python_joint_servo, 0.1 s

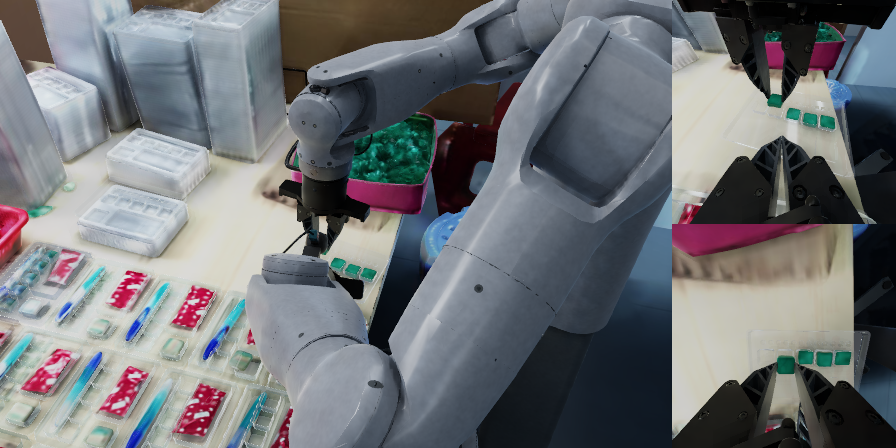R joints -44 -67 17 -91 146 -59 -84, 356 -21 41, 0 1 -100, -100 -6 -1, 18. L joints 71 -38 -27 -100 -29 13 -22, 326 37 20, 26 -72 -64, -94 -34 0, 0. Camera -28 677 759, 35 -68 -65, -88 -47 2
right.servo_j([-0.762, -1.166, 0.291, -1.582, 2.547, -1.031, -1.461])
right.gripper.move(0.018)
left.servo_j([1.247, -0.657, -0.480, -1.741, -0.499, 0.219, -0.377])
left.gripper.move(0.000)

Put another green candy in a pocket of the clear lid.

right.servo_j([-0.757, -1.170, 0.265, -1.562, 2.606, -1.028, -1.402])
right.gripper.move(0.012)
